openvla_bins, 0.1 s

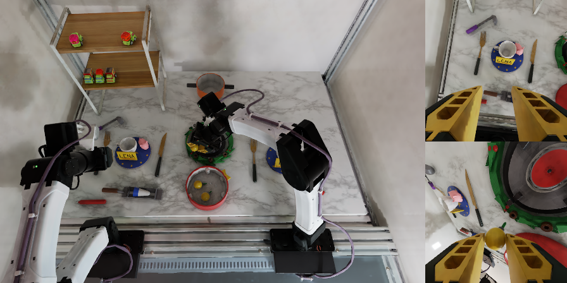R -62 17 864, -55 43 71, 82 45 36, 29. L -348 46 730, -6 -6 100, 99 -10 5, 41. Camera 850, 1 -50 -86

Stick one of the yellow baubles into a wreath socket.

128 128 128 128 128 128 62 128 128 129 127 128 129 115
